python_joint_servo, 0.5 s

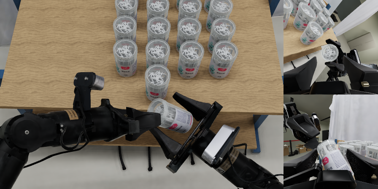R joints 31 74 -32 -22 -53 19, 282 -43 359, 62 75 21, 77 -63 0, 77. L joints -26 80 -77 -54 54 8, 266 7 385, 26 -85 -45, -43 -52 74, 66. Camera 5 20 989, 45 -2 -89, -5 -100 0
right.servo_j([0.541, 1.288, -0.557, -0.389, -0.925, 0.326])
right.gripper.move(0.077)
left.servo_j([-0.454, 1.389, -1.352, -0.945, 0.937, 0.141])
left.gripper.move(0.066)

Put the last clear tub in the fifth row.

right.servo_j([0.542, 1.288, -0.557, -0.389, -0.926, 0.326])
right.gripper.move(0.037)
left.servo_j([-0.631, 1.253, -1.199, -0.727, 0.599, -0.103])
left.gripper.move(0.067)
